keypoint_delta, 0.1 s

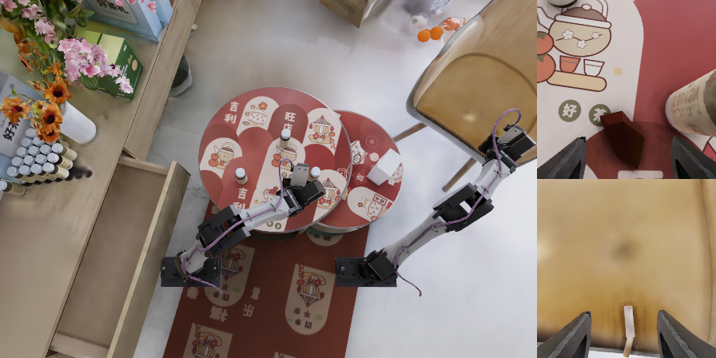R 831 1193 441, 42 71 57, 80 0 -60, 43. L 103 1215 302, 12 79 60, 99 -4 -14, 55. Camera 1262, 0 97 25, 100 0 0

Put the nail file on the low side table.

R508532491488497505487497520 L495528502502503496493501498
